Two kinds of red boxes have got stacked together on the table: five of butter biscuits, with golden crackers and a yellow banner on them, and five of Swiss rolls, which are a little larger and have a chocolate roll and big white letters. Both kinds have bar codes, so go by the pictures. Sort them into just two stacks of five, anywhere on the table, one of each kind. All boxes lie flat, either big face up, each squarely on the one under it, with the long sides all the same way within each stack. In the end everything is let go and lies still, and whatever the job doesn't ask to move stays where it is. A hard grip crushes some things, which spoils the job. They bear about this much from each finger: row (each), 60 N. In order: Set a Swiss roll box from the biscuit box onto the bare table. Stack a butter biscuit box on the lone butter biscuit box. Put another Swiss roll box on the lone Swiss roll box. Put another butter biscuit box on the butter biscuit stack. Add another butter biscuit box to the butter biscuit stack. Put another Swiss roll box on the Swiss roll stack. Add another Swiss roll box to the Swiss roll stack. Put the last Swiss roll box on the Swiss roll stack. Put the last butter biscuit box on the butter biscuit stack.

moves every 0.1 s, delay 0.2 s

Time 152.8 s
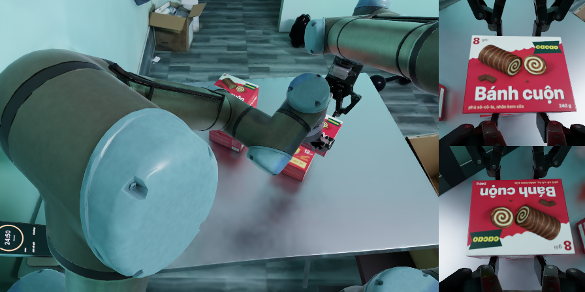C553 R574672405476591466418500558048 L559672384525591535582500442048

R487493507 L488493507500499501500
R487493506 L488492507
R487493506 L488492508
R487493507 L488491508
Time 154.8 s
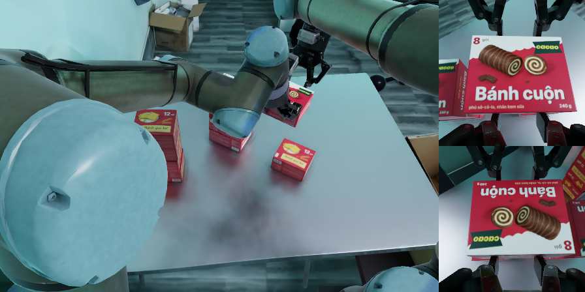C553 R553657419476591465417500555048 L538657397523591535583500444048

R486494507 L488492508
R486494507499499500500 L488492508
R486497508 L488495508
R485500508 L487497509500499500500
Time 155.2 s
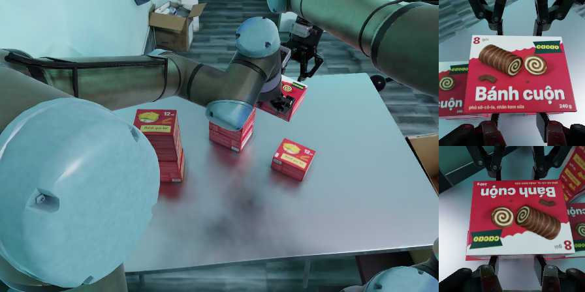C553 R548654421477591465416500555048 L534654399523591535584500445048

R484502508 L486499509
R484501508 L486500508
R484501508499499500500 L486500508
R484501508 L486500508
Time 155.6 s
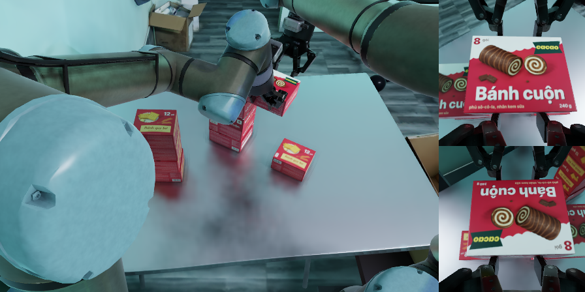C553 R544653425477591465416500554048 L529653402523591536584500446048

R484501508 L486500508500499500500
R485501508 L486500508
R485502508 L486500508
R484502508500499500500 L486500508
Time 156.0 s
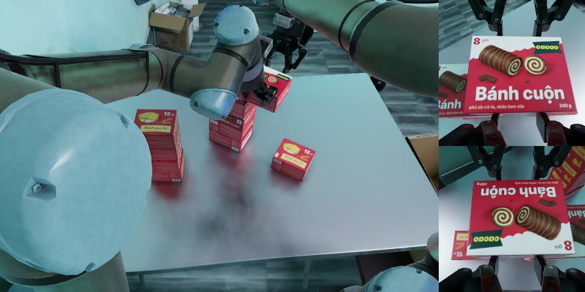C553 R539652428477591464416500554048 L524652405522591536584500446048

R484502508 L486501508
R484501508 L486501508499499500500
R484502508 L486501508
R484502508 L486500508
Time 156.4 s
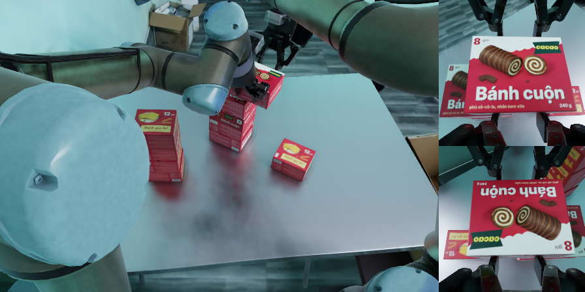C553 R534652431478591465415500553048 L519652408522591536585500447048

R484502508499499500500 L487499509
R485501508 L487500509
R485502508 L487500509500499500500
R485502508 L487500508
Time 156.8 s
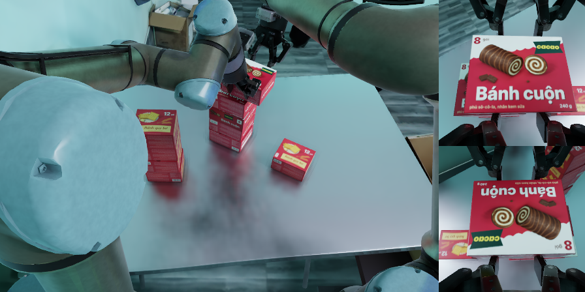C553 R528652434478591464415500553048 L514652411522591536585500447048

R484503508 L487501508
R484503508500499500500 L487501509
R484503508 L487501508
R487507506 L489506507
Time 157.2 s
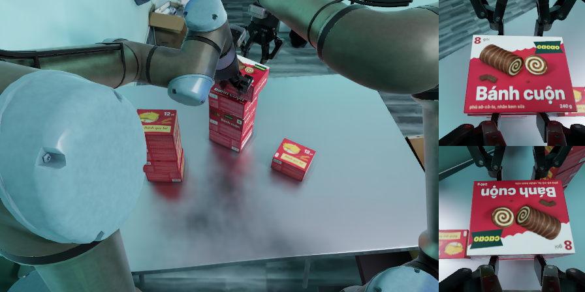C553 R524652437478591464415500552048 L509652414521591536586500448048

R489512505 L491510506
R494514502 L496513503
R496513501 L498512501
R498509499 L500510500
